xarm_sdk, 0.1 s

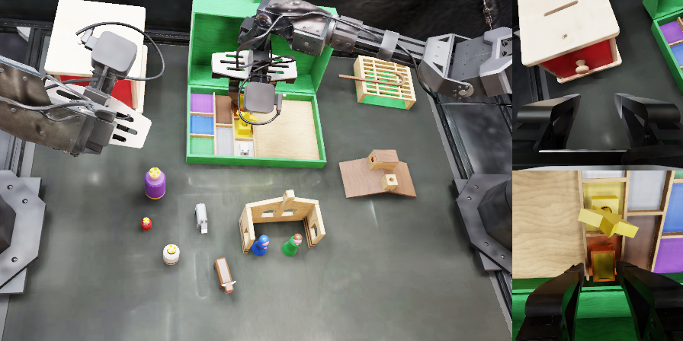R 259 28 31, -1 -2 -100, 3 100 -2, 32. L 155 281 114, 66 -3 -75, -27 -94 -20, 40. Camera -260 191 700, 46 -21 -86, -10 -98 19
right.set_servo_cartesian([258.8, 27.8, 31.5, -178.7, -0.4, 178.4])
right.set_gripper_position(511)
left.set_servo_cartesian([155.5, 280.6, 114.5, -164.8, -38.9, -25.9])
left.set_gripper_position(639)

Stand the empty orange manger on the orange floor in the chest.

right.set_servo_cartesian([259.4, 31.8, 54.0, -180.2, 0.5, 178.4])
right.set_gripper_position(506)
left.set_servo_cartesian([135.7, 262.7, 117.8, -159.2, -33.8, -37.3])
left.set_gripper_position(642)
